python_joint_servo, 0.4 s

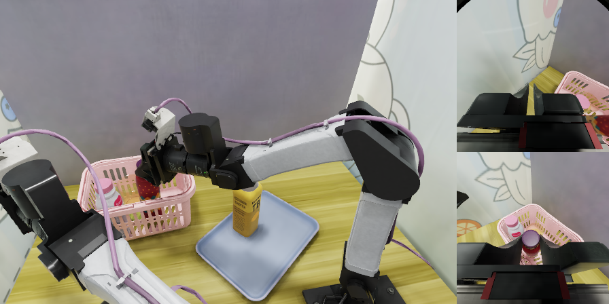R joints 56 95 61 25 0 0, 286 200 221, 54 82 -16, 83 -55 0, 37. L joints 44 25 30 -11 0 0, 187 408 250, 72 68 -11, 69 -73 0, 10. Camera -237 92 635, 79 -14 -60, -18 -98 0
right.servo_j([0.981, 1.666, 1.071, 0.431, -0.003, 0.001])
right.gripper.move(0.037)
left.servo_j([0.759, 0.431, 0.517, -0.190, 0.008, -0.001])
left.gripper.move(0.010)

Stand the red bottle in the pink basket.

right.servo_j([0.987, 1.715, 1.014, 0.484, 0.013, 0.002])
right.gripper.move(0.000)
left.gripper.move(0.009)
